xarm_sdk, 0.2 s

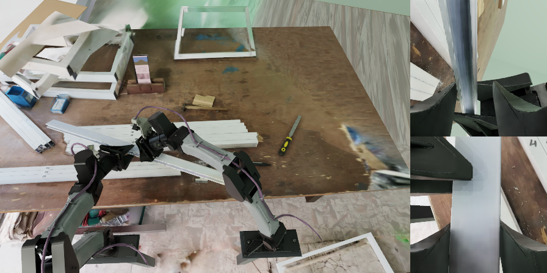R 318 182 146, 8 81 -58, 87 -34 -36, 43. L 330 233 166, 86 -36 -36, 37 -6 93, 40. Camera -120 -45 978, 53 -2 -85, -3 -100 1
right.set_servo_cartesian([318.3, 181.8, 146.0, -148.5, -46.8, 44.6])
right.set_gripper_position(423)
left.set_servo_cartesian([330.1, 233.3, 166.1, 111.4, 4.6, 68.8])
left.set_gripper_position(391)

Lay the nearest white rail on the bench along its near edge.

right.set_servo_cartesian([318.0, 181.1, 149.0, -148.5, -47.2, 44.7])
right.set_gripper_position(0)
left.set_servo_cartesian([334.1, 234.9, 170.0, 111.1, 4.1, 69.3])
left.set_gripper_position(0)
